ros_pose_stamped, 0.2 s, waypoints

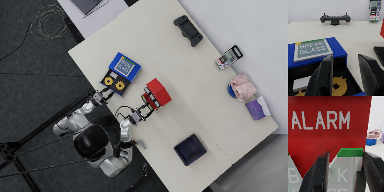R 340 -13 181, 99 -1 14, -1 -100 0, 34. L 226 201 141, 100 1 -2, 1 -100 0, 27. Camera 229 -99 1504, 9 12 -99, 80 -60 0
right_pose: {position: {x: 0.3401, y: -0.0132, z: 0.1806}, orientation: {x: 0.655, y: -0.004, z: 0.755, w: 0.006}}
right_gripper: {position: 0.0341}
left_pose: {position: {x: 0.2258, y: 0.2015, z: 0.1414}, orientation: {x: -0.714, y: -0.003, z: -0.700, w: 0.006}}
left_gripper: {position: 0.0269}

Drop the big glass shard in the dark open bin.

right_pose: {position: {x: 0.3403, y: -0.0144, z: 0.1817}, orientation: {x: 0.655, y: -0.004, z: 0.755, w: 0.006}}
right_gripper: {position: 0.0203}
left_pose: {position: {x: 0.2258, y: 0.2014, z: 0.1414}, orientation: {x: -0.714, y: -0.003, z: -0.700, w: 0.005}}
left_gripper: {position: 0.0276}
